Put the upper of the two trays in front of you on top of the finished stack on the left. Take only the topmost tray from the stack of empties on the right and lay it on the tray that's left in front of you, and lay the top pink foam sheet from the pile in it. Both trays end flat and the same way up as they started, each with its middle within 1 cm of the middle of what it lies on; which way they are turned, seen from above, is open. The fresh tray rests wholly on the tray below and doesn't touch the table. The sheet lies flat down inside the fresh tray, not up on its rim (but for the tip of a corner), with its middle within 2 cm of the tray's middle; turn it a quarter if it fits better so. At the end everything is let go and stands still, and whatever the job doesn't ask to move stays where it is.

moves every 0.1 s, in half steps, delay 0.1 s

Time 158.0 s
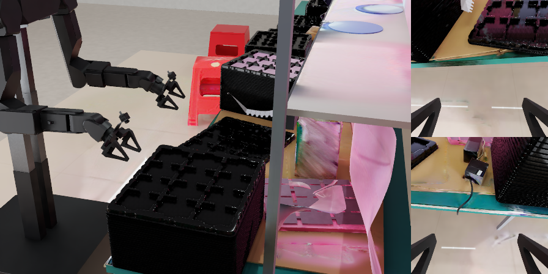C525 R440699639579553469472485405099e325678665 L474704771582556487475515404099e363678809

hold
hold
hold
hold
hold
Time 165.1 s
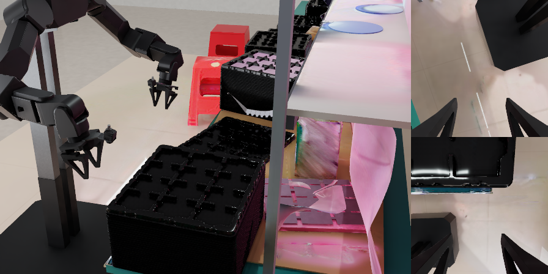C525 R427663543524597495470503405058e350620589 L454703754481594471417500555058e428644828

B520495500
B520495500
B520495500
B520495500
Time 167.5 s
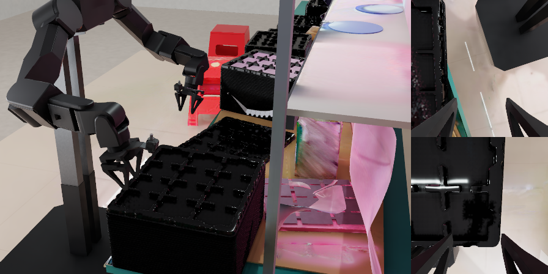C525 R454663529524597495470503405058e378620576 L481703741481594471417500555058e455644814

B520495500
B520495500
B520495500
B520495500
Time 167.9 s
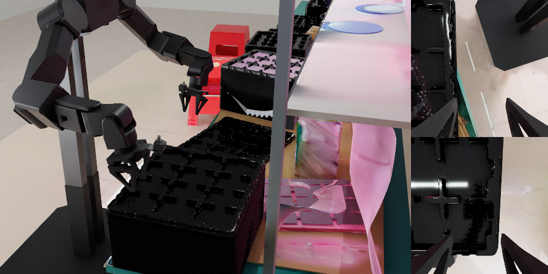C525 R459663527524597495470503405058e382620573 L486703738481594471417500555058e460644812

B520495500
B520495500
B520495500
B520495500
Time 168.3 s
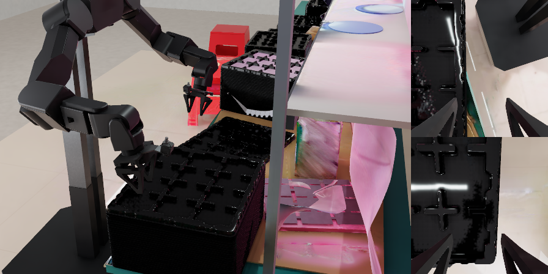C525 R464663525524597495470503405058e387620571 L490703736481594471417500555058e464644810

B520495500
B520495500
B520495500
B520495500
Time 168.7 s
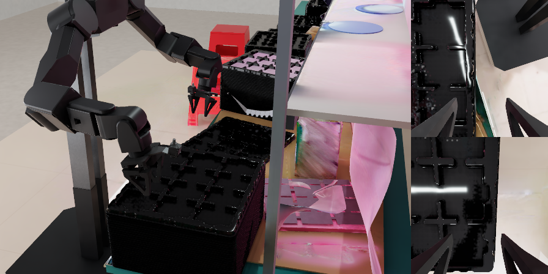C525 R468663523524597495470503405058e391620569 L495703734481594471417500555058e469644808

B520495500
B520495500
B515496500
B510497500
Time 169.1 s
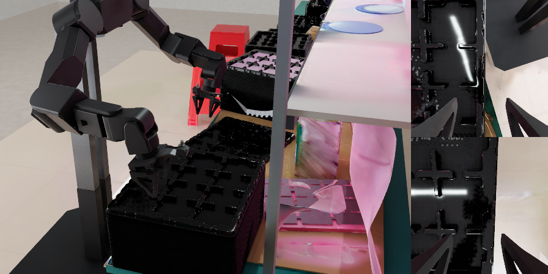C525 R473663520524597495470503405058e395620567 L500703732481594471417500555058e473644806

B505498500
hold
hold
hold
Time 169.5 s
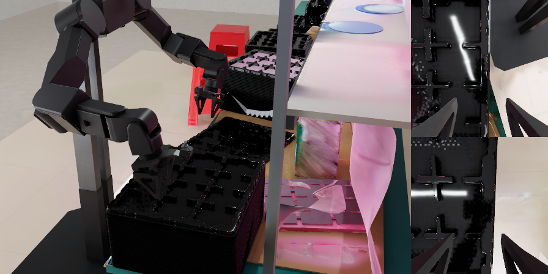C525 R474663520524597495470503405058e397620566 L501703731481594471417500555058e474645805

L496520501
L492544502
L481558493497496505500e485520490
L472568489498496507500e496510493
L478558504
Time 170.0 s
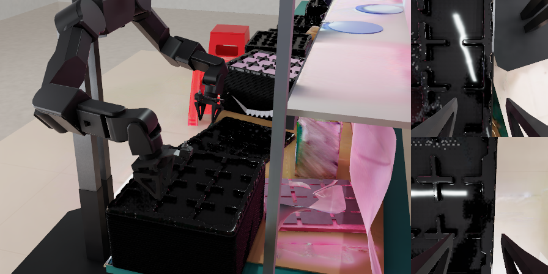C525 R474663520524597495470503405058e397620566 L500712731483594471417502556058e472648803

L488544503
L488538503e512490499
L485536500e516488498
L489528507
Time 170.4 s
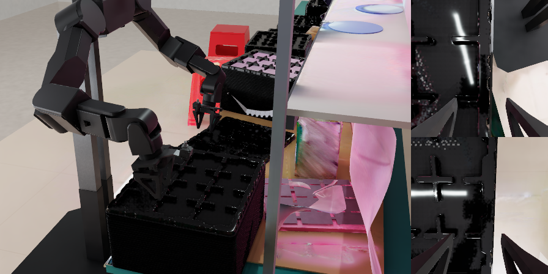C525 R474663520524597495470503405058e397620566 L496720730480593471418500557058e473648803

L513516511
L512506507
L508506506
L508506506
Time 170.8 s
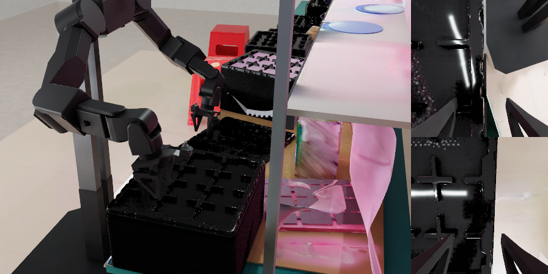C525 R474663520524597495470503405058e397620566 L497721731480594470417501556058e474647802

L508506506
L508506506
L508506506
L508504506
L506506507
L506506507
L506504507
L506506507
L506506507
L506504507
L506504507502496499460
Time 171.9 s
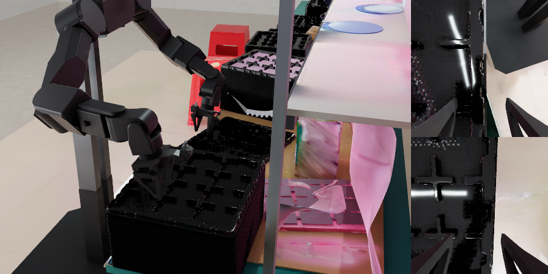C525 R474663520524597495470503405058e397620566 L497721731480594470417501556058e474647802

L506504507502496499460
L500504508502498501460
L496504507503500503477
L497504505502500501484
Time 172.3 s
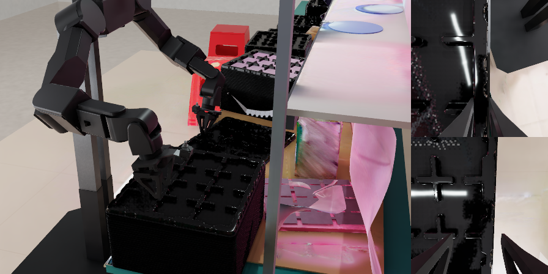C525 R474663520524597495470503405058e397620566 L498721731482594470417502555017e474647802

L498504507502498501484
L497504505502498501484
L497504505
L499504504
L499504504
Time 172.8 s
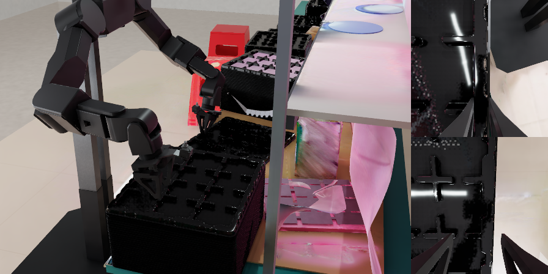C525 R474663520524597495470503405058e397620566 L498721731482594471417502555017e474647802

L499504504
L499492502
L496478501
L494462485
L494448471e515484502
L489426451e523478500
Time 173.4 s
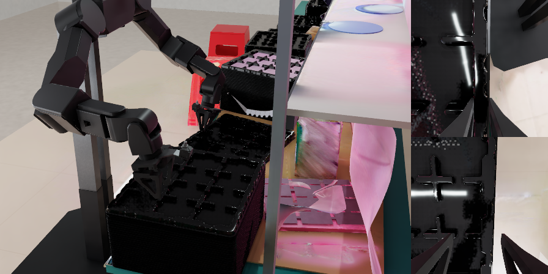C525 R474663520524597495470503405058e397620566 L497717729481594472415498552017e475646802

L484408448498508499490
L489384453495506495490
L485374469496506493490
L482372495498506492490
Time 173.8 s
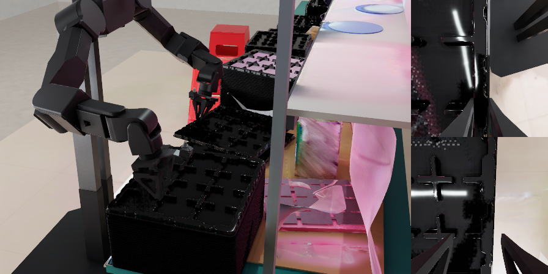C525 R474663520524597495470503405058e397620566 L494697722480594473415497553017e480640804

L478372502496506495490
L480398503496508495490
L484422502496508495490
L485458498e515462508
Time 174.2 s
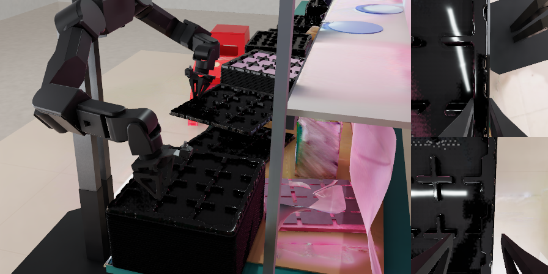C525 R474663520524597495470503405058e397620566 L490678723481594472416498554017e484629808

L493480498e512474505
L498492501
L498492499
L498492499
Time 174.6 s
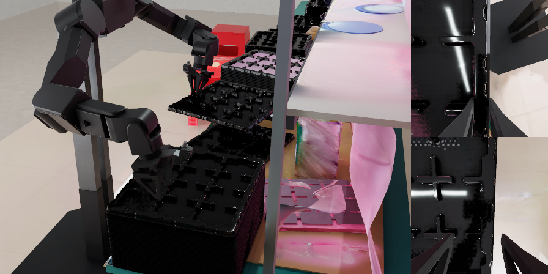C525 R474663520524597495470503405058e397620566 L490676723481594472416499555017e485626809

L498492499
L499492498
L498492499
L498492499
L498492499
L498492499
L498492499
L499492498
L501494498
L502496499
L500496500
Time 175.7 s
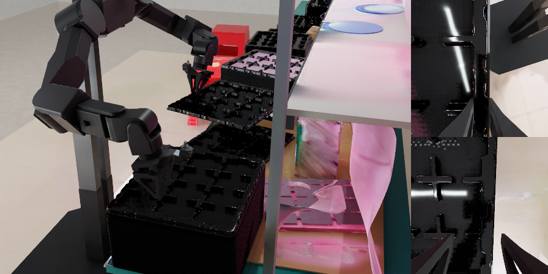C525 R474663520524597495470503405058e397620566 L490676723481594472417500555017e484623812

hold
hold
hold
L499496498
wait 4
L502470524500492500490
L505444550500484500490
L516436583501472496490
L523442591501462496490
L521466600502456499490
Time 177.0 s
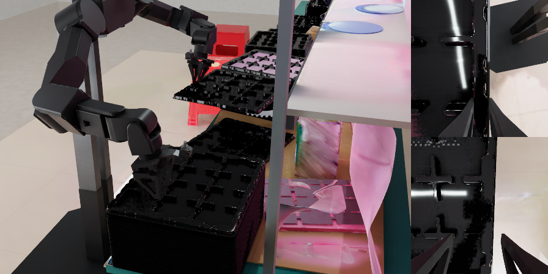C525 R474663520524597495470503405058e397620566 L493664736488594468408502538017e476611821

L517490601502452501490
L520502604505450503490
L523500606505448503490
L540504601504446501490
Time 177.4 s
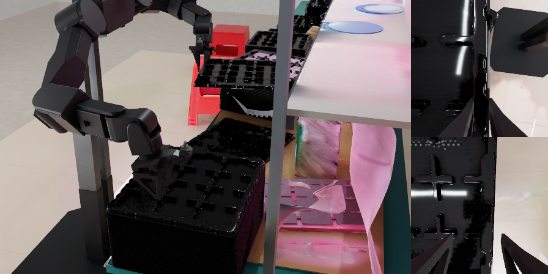C525 R474663520524597495470503405058e397620566 L497661754499593464400501504017e462593832

L552506593505448503490
L581510575505446503490
L600512562505446503490
L612510554502446499490
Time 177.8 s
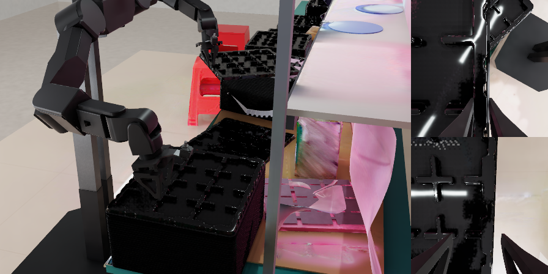C525 R474663520524597495470503405058e397620566 L510662770510595470406499467017e458586834

L621508542498446499490
L625502539498446499490
L630504537497446497490
L630508529496448499490
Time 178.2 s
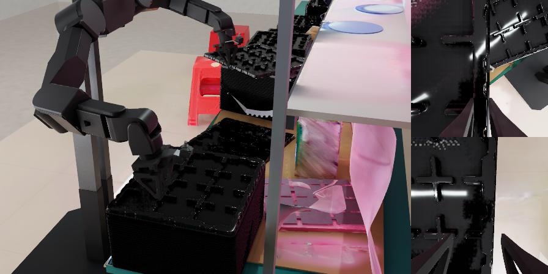C525 R474663520524597495470503405058e397620566 L533664777521595476424500435017e463595832

L633512524496450501490
L610510516496460501490
L585508514498470501490
L545504513498484501490
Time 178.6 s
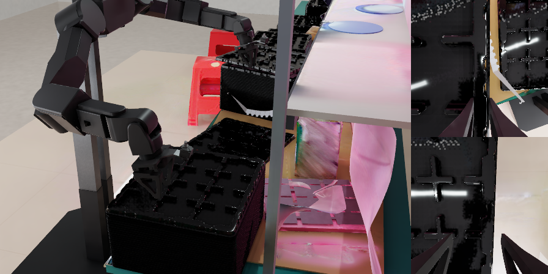C525 R474663520524597495470503405058e397620566 L553666779525595481443498418017e472606826

L522502511498492499490
L506502507
L504502505
L503502503
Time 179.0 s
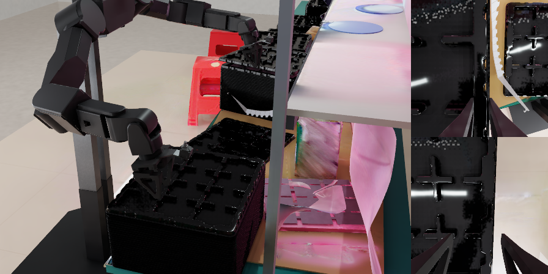C525 R474663520524597495470503405058e398620566 L556665780526595481446498416017e474608825

L503502503
L502502506
L502502506
L501502504
L501504504
L501504504
L501504504
L501502504
R508516490 L506510507
R516534477 L508516506
R521552471501502502500 L510522506
R522564475e553490498 L506524500501502502490
R511564487e539490498 L502524499
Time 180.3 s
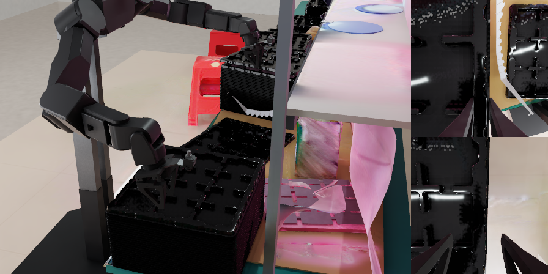C525 R478671515526596494471502404058e403620566 L557668781527594481446498416017e475609824

R497554490502502506500 L500524500
R498542499 L498522501
R505534503 L496522499
R505524505 L496518499
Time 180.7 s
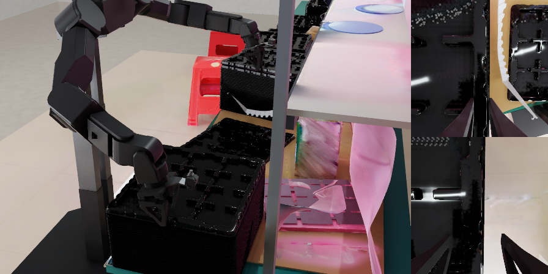C525 R477680513524597494470501405058e407620566 L559669781528594480446498416017e475609824

R503520503 L496514499
R503514503 L496512499
R502514506 L495512497
R502514506 L494514500
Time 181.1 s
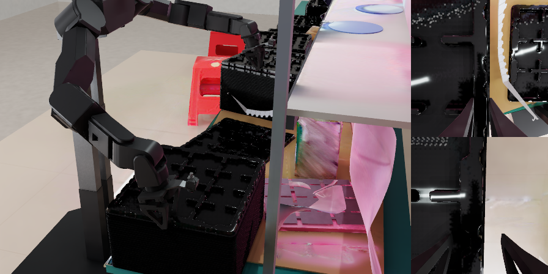C525 R477680513525597494470502404058e408620566 L559670781527594481446498416017e475610823

R502514506 L496510499
R502514506 L496508501
R502514506 L494510502
R502514506 L496508499
R502514508 L494508500
R502514508 L496508499
R502514508 L496508499
R502512508 L496508499
R502514508 L496508499
R504512507 L496508499
R504510507 L496508501
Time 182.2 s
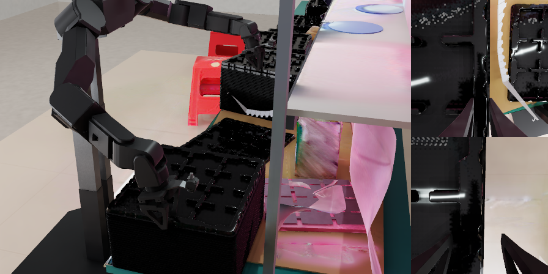C525 R478680513525597494470502405058e408620566 L559670781527594480446498416017e476610823

R502512508 L496506501
R502512508 L496504501
R504510507
R504510507
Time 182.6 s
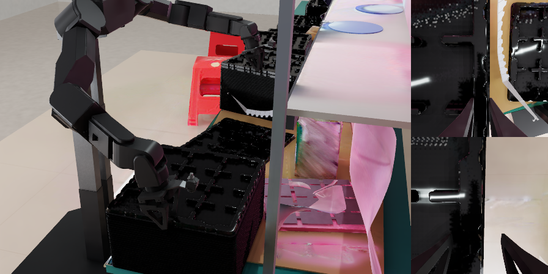C525 R478680513525597494470502405058e408620566 L558671781527594481446498416017e476610823

R504512507
R504512507
R505518511
R504526515
R508522514
R506522515
R504522515
R504522515
R504522515
R504522515
R504522515
R504522515
R504522515
R504522515
R504522515
R504522515
R504522515
R504520515
R504522515
R504522515503498503460 L501496502500500500520
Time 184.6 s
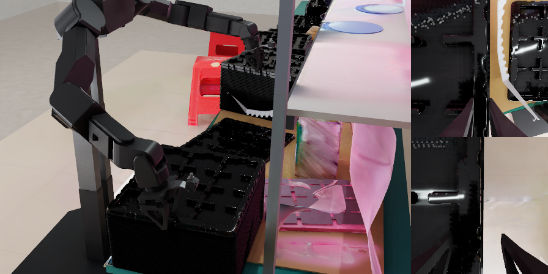C525 R478680512525596493469501405058e408620566 L558671781526595481446498416017e476610823

R504522515503498503460 L502496501500500500520
R500520515503498503460 L502494501500500500517
R500500500500500500476 L500500500 B500500500
R500500500500500500477
